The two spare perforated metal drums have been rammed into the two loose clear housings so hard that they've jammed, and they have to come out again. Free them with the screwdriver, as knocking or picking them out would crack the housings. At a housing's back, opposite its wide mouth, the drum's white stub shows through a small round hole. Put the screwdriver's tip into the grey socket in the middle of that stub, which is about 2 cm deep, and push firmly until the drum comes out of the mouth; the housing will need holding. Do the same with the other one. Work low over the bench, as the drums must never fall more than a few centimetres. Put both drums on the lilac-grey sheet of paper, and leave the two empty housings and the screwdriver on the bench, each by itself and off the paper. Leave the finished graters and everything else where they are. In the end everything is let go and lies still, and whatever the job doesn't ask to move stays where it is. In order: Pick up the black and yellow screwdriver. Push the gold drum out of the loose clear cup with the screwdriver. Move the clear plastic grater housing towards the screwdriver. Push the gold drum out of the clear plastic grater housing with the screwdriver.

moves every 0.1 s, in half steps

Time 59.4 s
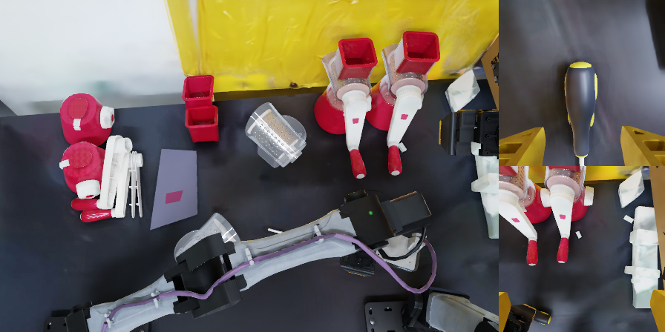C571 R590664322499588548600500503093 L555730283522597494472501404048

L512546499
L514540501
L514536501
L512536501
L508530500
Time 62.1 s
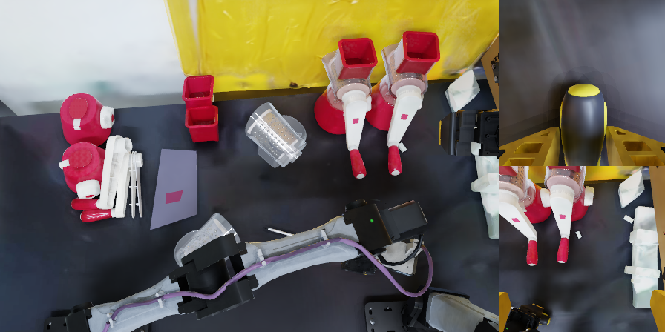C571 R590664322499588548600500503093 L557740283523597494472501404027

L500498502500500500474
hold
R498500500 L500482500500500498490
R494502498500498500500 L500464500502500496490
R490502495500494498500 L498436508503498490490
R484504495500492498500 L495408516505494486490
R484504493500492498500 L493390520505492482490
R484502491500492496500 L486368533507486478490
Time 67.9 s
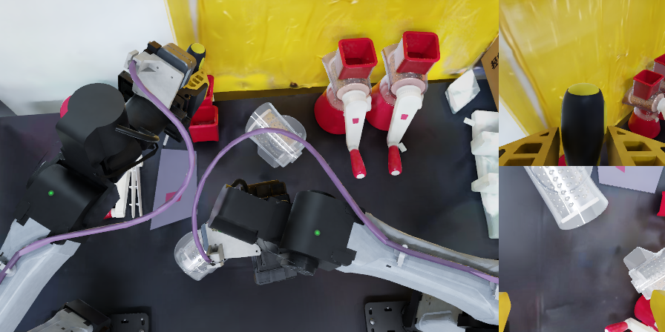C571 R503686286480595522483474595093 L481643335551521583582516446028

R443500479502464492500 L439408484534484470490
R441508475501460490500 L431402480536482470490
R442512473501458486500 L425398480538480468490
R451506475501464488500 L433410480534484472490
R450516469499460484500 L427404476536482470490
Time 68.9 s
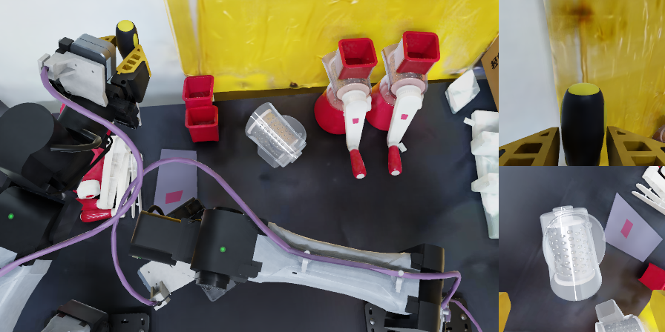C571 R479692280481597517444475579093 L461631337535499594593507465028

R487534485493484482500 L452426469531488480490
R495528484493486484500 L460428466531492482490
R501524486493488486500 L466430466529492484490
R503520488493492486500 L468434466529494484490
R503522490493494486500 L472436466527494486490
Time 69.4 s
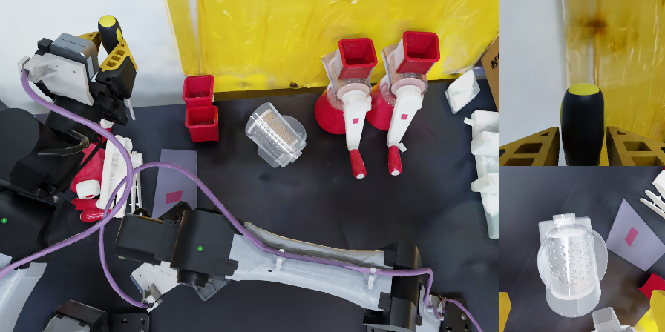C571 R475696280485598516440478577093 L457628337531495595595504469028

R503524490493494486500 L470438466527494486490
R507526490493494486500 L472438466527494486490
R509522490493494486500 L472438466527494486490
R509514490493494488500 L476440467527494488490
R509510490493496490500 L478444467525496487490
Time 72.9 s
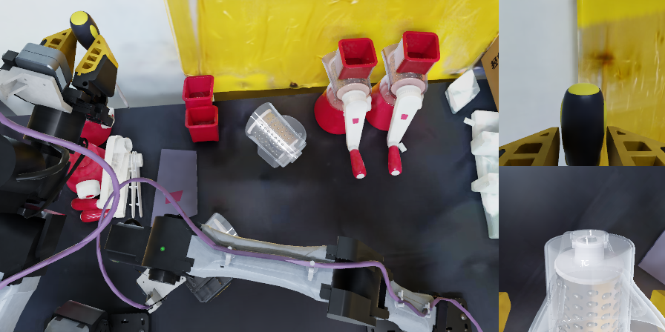C571 R476717278505599509435496576093 L453620333527481594596501472028

R501532512498502496500
R501532512498502494500
R501528512
R501530512
R501524512498500496500
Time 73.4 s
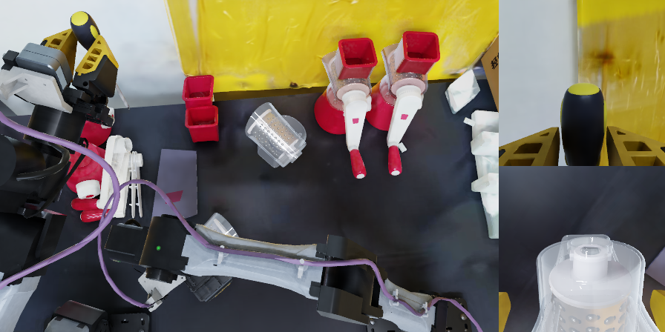C571 R476721279507599508435498576093 L453620333527481594596501472028

R501518510
R503518510
R504514508
R502512508
R502510508
R502510508
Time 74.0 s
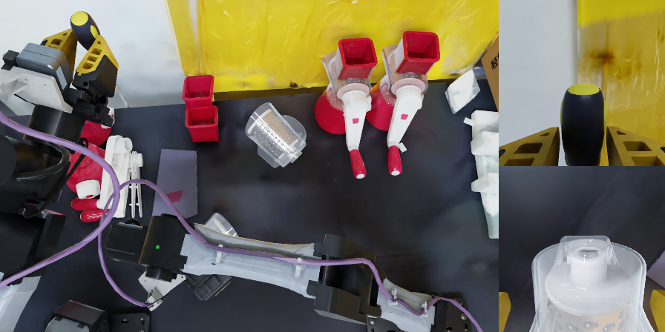C571 R476723279508599508434499576093 L453620333527481594596501472028

R502510508
R502506504
hold
hold
hold
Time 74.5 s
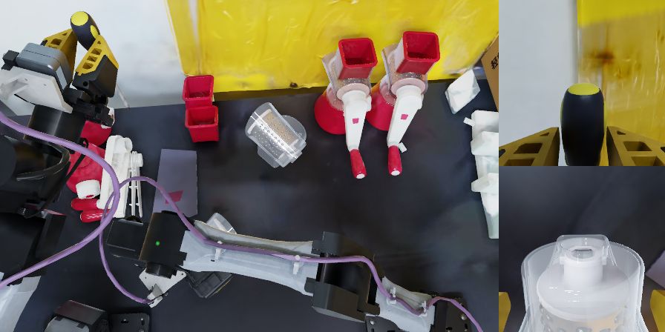C571 R476723280509599508435500576093 L453620333527481594596501472028

R502500498500500500460
R500500498500500500460
R500500500500500500460
R502498498500500500460
R502498498500500500460
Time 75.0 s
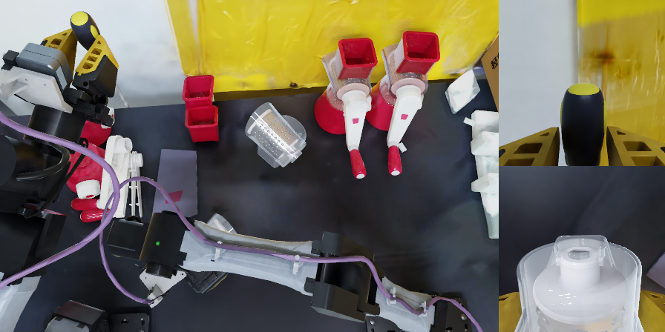C571 R476724280509599508435500576073 L453620333527481594596501472028

R502498500500500500460
R500482500
R500466500502500504490
R488440503505506510490 L502500498
R478412507509510517490 L504502498
R478414507507510514490
R463426516515518519490 L504502496
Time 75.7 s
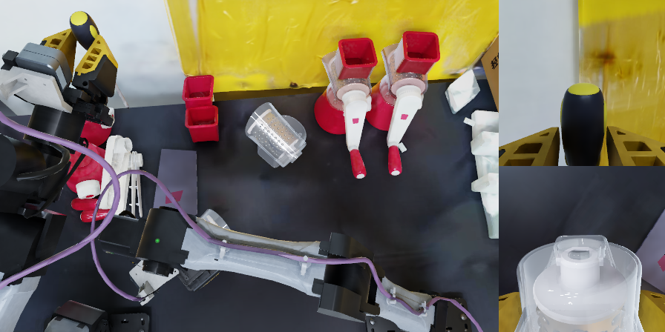C571 R472716281501600510436493577073 L453620333527481594596501473028

R457448522519528517490 L506504496
R444464529525536521490 L508504496
R438470538531540526490 L508506494
R440470539536538530490 L506506494
R432462540540538538490 L506508494
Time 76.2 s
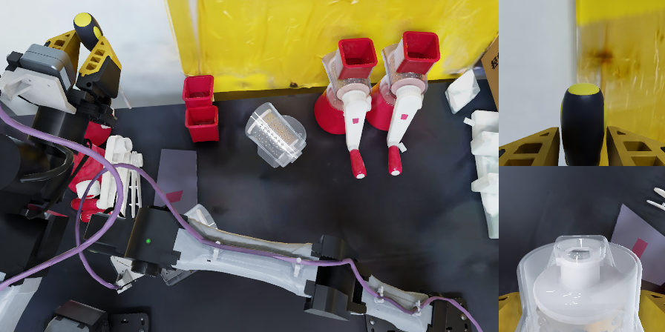C571 R465714285496598518450482585073 L454620332527481594596501473028

R427456542541536545490 L506506494
R427454544543538549490 L506506492
R437452544543538551490 L507502490504502502490
R441438543543538557490 L505502490
R446416541542536565490 L505498488506502502490
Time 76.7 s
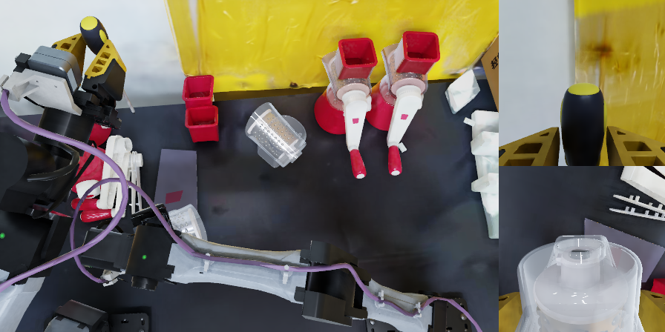C571 R458720290488592538470460586073 L455623333527484595596501473028

R446386541544536573490 L507494486508502500490
R448372541543536581490 L507490484508502500490
R453374541541536583490 L505488484510500501490
R464382540537536582490 L503482484510500501490
R468382540535536584490 L503482482510500501490
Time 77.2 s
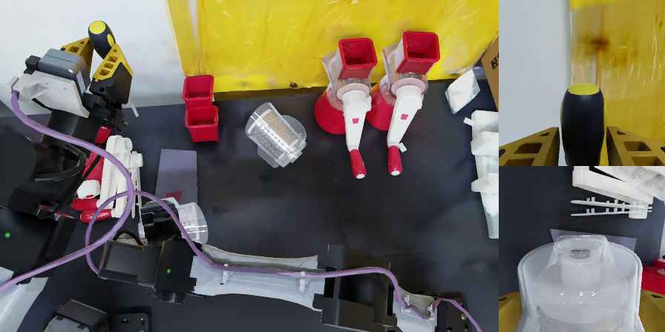C571 R457718295474579555494442581073 L457625333528485595596501472028

R472382538533536588490 L503480482512500499490
R476378539531536590490 L501482482512500499490
R478376541529534594490 L501482482512500499490
R479374543524534596490 L501478480512500499490
R481372547522534597490 L501474480514500499490
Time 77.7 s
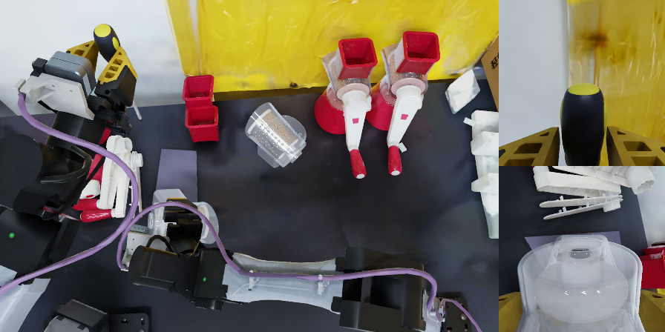C571 R462719298462565566521437575073 L458627333528486595596501472028

R481372551520534599490 L501474478514500499490
R480370561518534601490 L501476480514500499490
R482368569518534601490 L501478480514500499490
R479366559517528587490 L499476482514500499490
R475362543516522573490 L497474482514500499490
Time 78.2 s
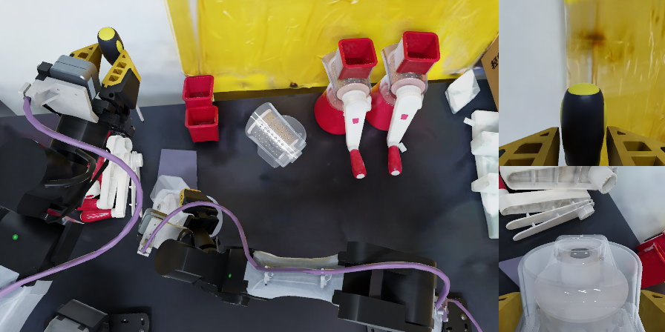C571 R463720304453550573547444569073 L459627332528486595596502472028

R473362545516520577490 L497474482514500499490
R479370555515522585490 L499474480514502499490
R486376569515524591490 L501476480514502499490
R486376575514524595490 L503478482512502499490
R480378573516520597490 L505482486510502499490
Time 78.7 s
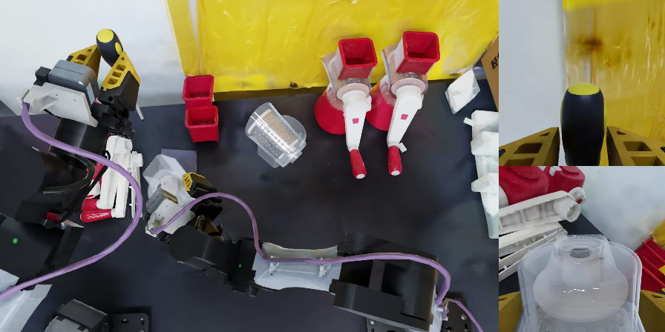C571 R463714311448536578564456563073 L459626331528483594596503472028

R480390567516516597490 L505488488508500498490
R486400561517512593490 L503490488508500498490
R491398556519510593490 L503490488508500500490
R497388548521508591490 L501488488508500500490
R502384538521506589490 L503486486508500498490
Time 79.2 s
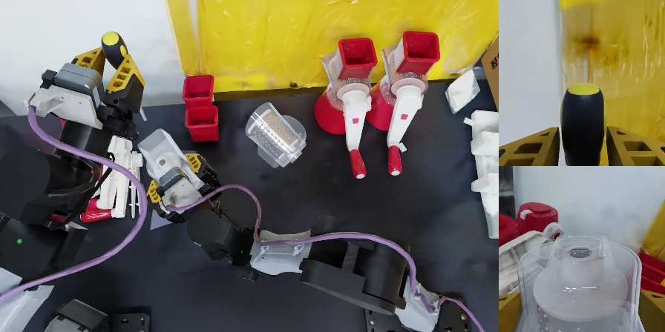C571 R463711323446512583580478555073 L460627330529483594596503471028

R502394526520504577490 L503486486508500498490
R503408516516502565490 L503488486508500498490
R501430510513500553490 L501488488508500498490
R501448510511500545490 L501488488508500498490
R501460510510500541490 L509494484508500498490
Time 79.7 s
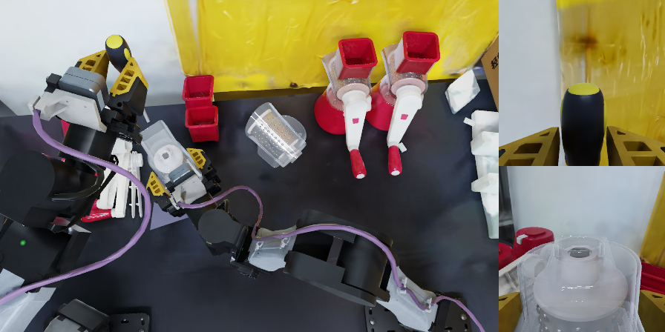C571 R463711326446500584583489554073 L462627330529482594596503471028

R501468512510502539490 L517498481508500500490
R501460512510502539490 L525520477510502501490
R499450510510502539490 L525536477510500501490
R497430510510502541490 L513526483510498499490
R495420510510500541490 L503520488510496499490
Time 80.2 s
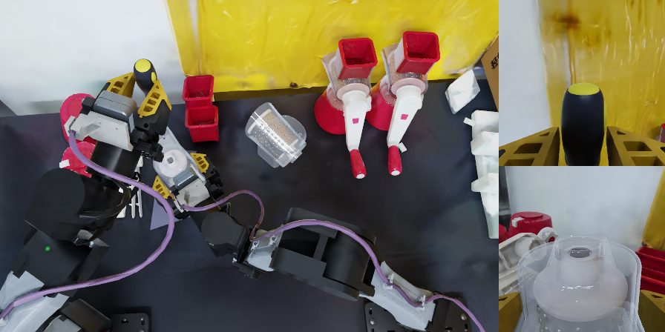C571 R464719326446501584583488554073 L468637327532484593595505468028

R495420510510500541490 L490508491514496495490
R495424510510502539490 L490514491512498495490
R495424510510502539490 L494508492510500497490
R495428510510502537490 L494500492510500495490
R495426510510502537490 L493494490512500495490
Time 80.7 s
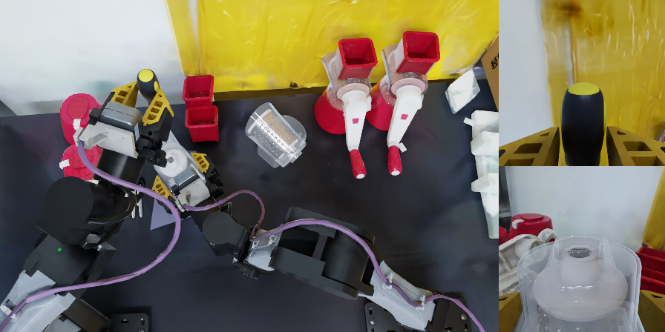C571 R464719326446500584583489554073 L467643327530483594595506470028

R495426510510502537490 L492498492510500495490
R495424510510502537490 L494498492510500497490
R495426510510502537490 L494496492510500497490
R495426510510502537490 L494496492508500496490
R495426510510502537490 L494498494508500496490
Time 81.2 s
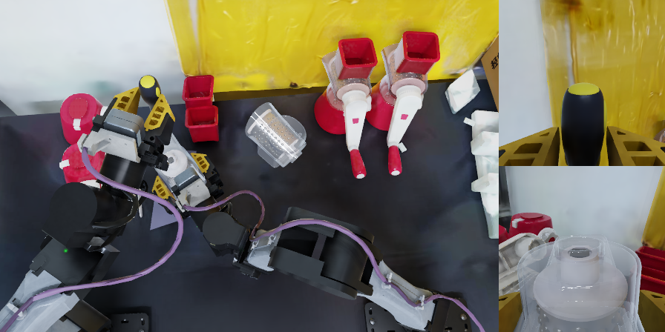C571 R464719326446500584583489554073 L467647327530482594595505470028

R495426510510502537490 L494492494508500496490
R495424510510502537490 L494488494508500496490
R493426510510502535490 L494484492508500496490
R496436506508502531490 L496484492508500498490
R498452502507500522490 L496488494506500498490
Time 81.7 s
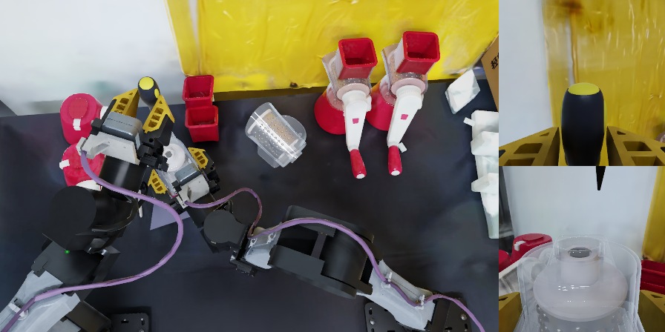C571 R463713327446492584584497554073 L467646326530479593595505470028

R502470500505500514490 L498492496
R502484500504500508490
R502490500
hold
hold
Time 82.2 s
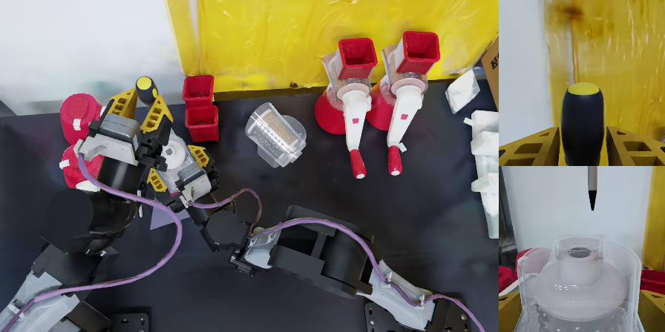C571 R463709327447487584584501554073 L467645326530477593595505471027

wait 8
L502504500496500502490
L504504500492500504490
L506510500490500505490
L510512499486500505490
L508512498490500503490
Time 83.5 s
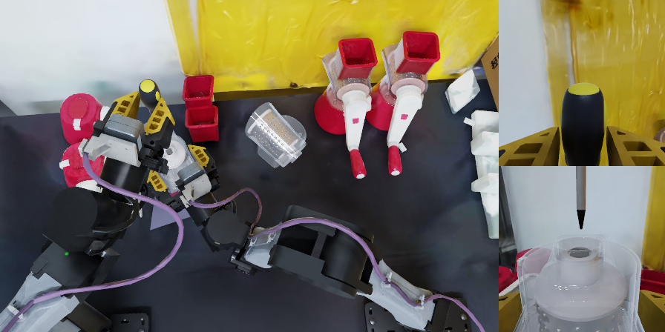C571 R464709328447487584585501553073 L467648326530482594595506470027

L504510500494500502490
L498506502
L498510502
L498518506
L498524508
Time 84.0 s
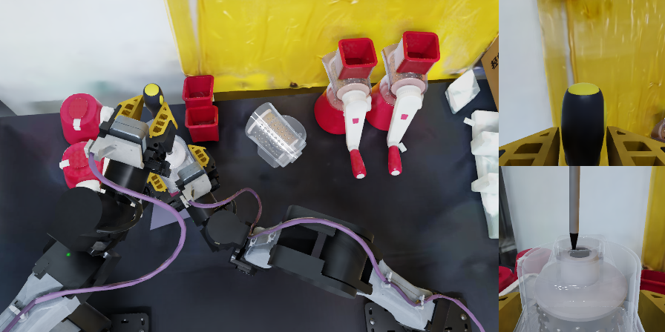C571 R464709328447487584585501553073 L468651326531485594595507470027

R498504500 L498524508
R498504502 L496520508
R498510506 L500520508504502494490
R498516508 L501522510504502494490
R495524514 L501524514504502494490
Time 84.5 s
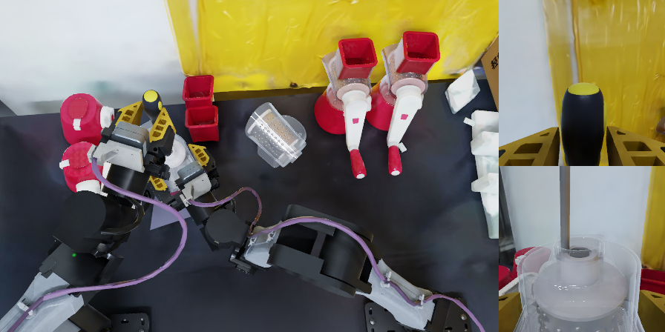C571 R464711328448488584585501553073 L466657327529485595596507472027

R495530516502500498490 L503526518504504496490
R493530514 L503528518504504496490
R495524514 L505526514504506494490
R497512510 L505526510504506494490
R498500506504498504490 L506524508504506494490
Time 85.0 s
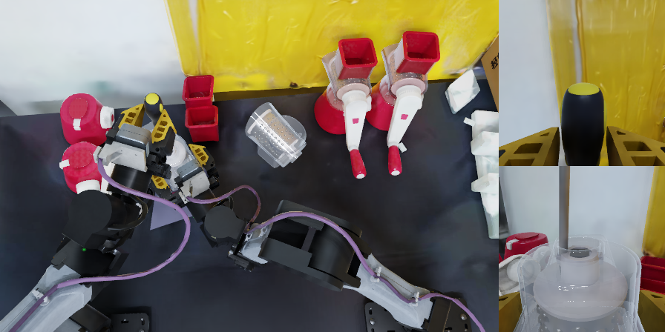C571 R463718331447491584585499553073 L465664329528485595596507473027

R500492504506498504490 L508518506504506494490
R498488500506498506490 L508516506504506494490
R498488500506498506490 L508512504504506494490
R498488498506498506490 L508514504502506496490
R498486498506498506490 L508518504500506496490
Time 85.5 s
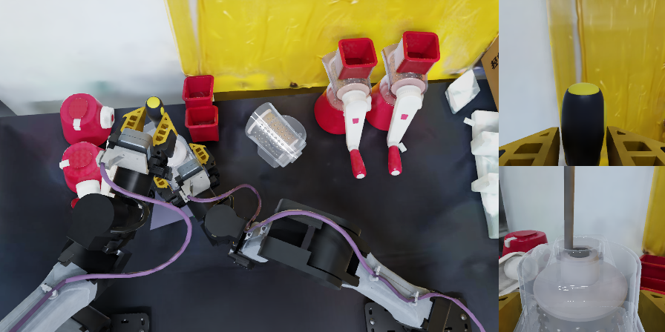C571 R463718332447491584585498553073 L465667329528483594596507473027

R498484498506498506490 L508520506500506498490
R498482498504500506490 L508524506498506498490
R498482498504500506490 L508522506496506498490
R498482498504500506490 L508522506496506500490
R498484498504500506490 L510524507494506500490
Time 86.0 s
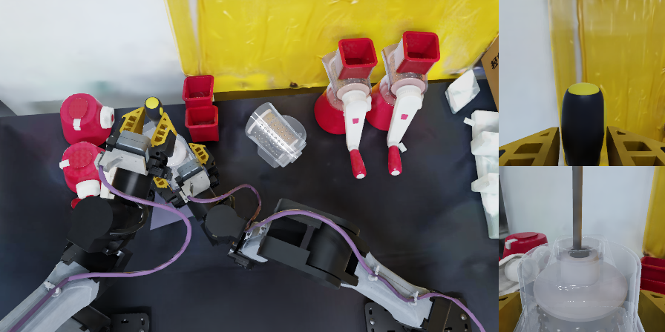C571 R463718332447489584585498553073 L464666329528479594596506473027

R500488498 L510526507492506502490
R500490498 L510528507492506502490
R500490498 L510530509490506501490
R500490498 L510530507490504501490
R500488498 L508526504492504502490
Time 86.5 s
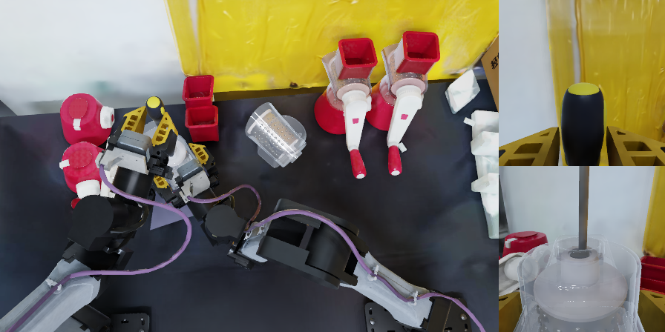C571 R463718332447490584585498553073 L465667330529479593596506472027

R500484498 L506522502492502502490
R500484498 L504520502492502502490
R500482500 L504518502494502502490
R502484500 L504516502494500502490
R504496500 L500494500
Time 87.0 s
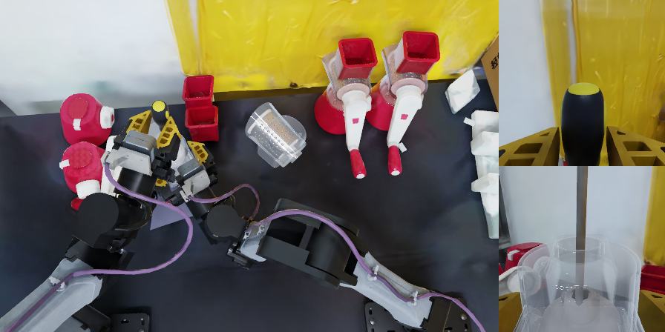C571 R462715332447485584585501553073 L466672330531485594595506470027

R504510498 L498482500
R502514498496500494490 L496482500
R502514498496500492490 L496482500
R504514500496500492490 L498482500
R504516500496500492490 L498484500
R502516498496500492490 L496484500
R500514498496500492490 L496484500
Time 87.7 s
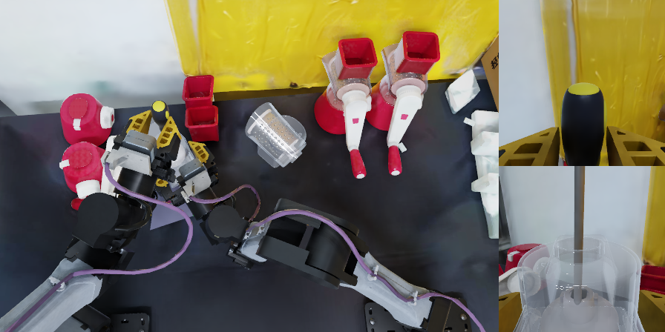C571 R463715332448485584585501553073 L466672330531485594595506470027

R500512500496500494490 L496484500
R500510502496500494490 L496484500
R498508502496500494490 L496484500
R498508500496500494490 L498484500
R496508500 L498486500
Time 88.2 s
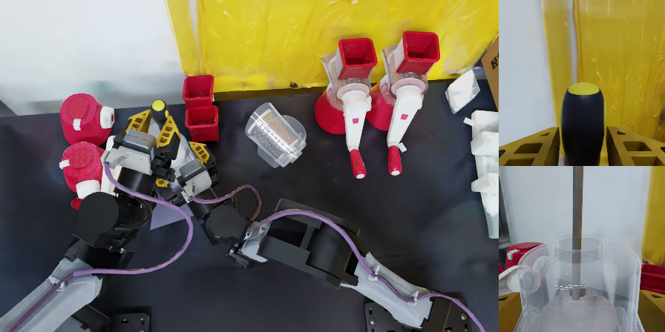C571 R463715332447486584585501553073 L466672330530485594595505471027

R498510502 L498486498
R500512502 L498488498
R500508502 L500490498
R500504500 L500492498
L500496500
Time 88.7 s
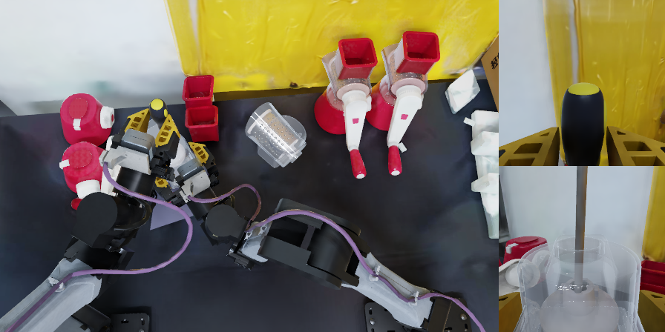C571 R463717332447488584585499553073 L465671330530484594596505471027

hold
hold
hold
hold
hold
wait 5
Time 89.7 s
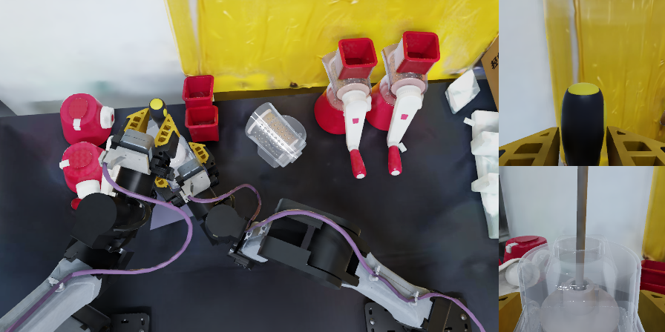C571 R463717332447488584585499553073 L465670330530483594596505471027

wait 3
R500490500 L502486500
R500482500 L502470502
R500470500 L502442502
R498462500 L500428500
R498466500 L500428498494502504490
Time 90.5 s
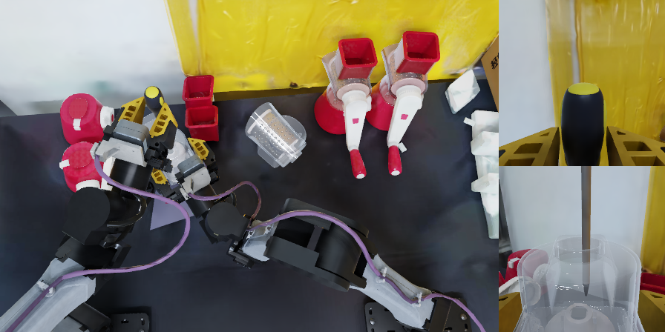C571 R463709332448485584585501553073 L466658331529478593596504471027

R498472500 L500430498492500504490
R498482500496500492490 L500438500490500505490
R498484500496500492490 L502442502488500507490
R498496502496500492490 L502470502486500507490
R498492502496500492490 L500468500486500507490
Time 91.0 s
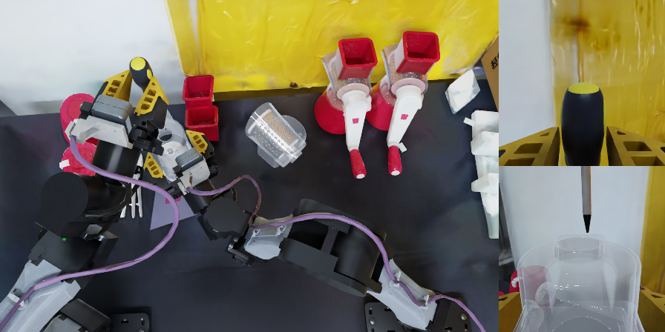C571 R463701332448484584585502553073 L465639330529475592596504471027

R498488502496500492490 L500470502483500509490
R498478500496500492490 L502454502483500509490
R498482500496500494490 L502468502486500507490
R498472500496500494490 L502464504483500509490
R498468502496500492490 L501462510479500511490
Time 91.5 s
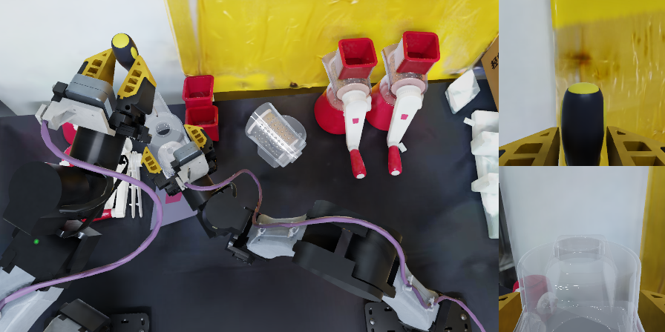C571 R464694332448485584585501553073 L464622328529474592596503471027

R498458502496500492490 L478466503479496511490
R498448502496500494490 L454480491480494507490
R508464500487500487490 L443528489475492509490
R514480499479500483490 L445550483474494506490
R530510494467500476490 L467550484478500505490
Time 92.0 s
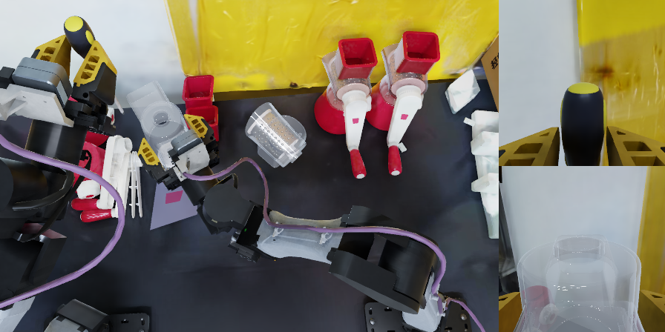C571 R465682331447488584585501553073 L455614326522477595598504479027

R545540489458500469490 L485546489482504503490
R555572483452502461490 L500548500482508501490
R561588484448502457490 L506552506480508501490
R565594484447502455490 L504552506480506501490
R569598482447500455490 L502550504482506501490
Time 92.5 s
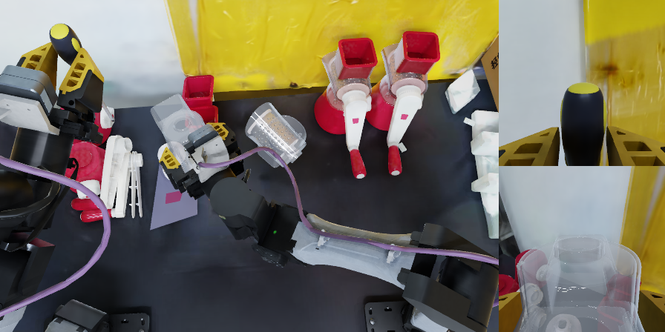C571 R476684327447518583584500554073 L451614324521478595598504480027

R573598480447500455490 L500548502484506501490
R576598474447500455490 L498546502484504501490
R578596471445500455490 L500548502484504501490
R578592467444500457490 L502550504482504501490
R578580465444500461490 L500552506482504501490
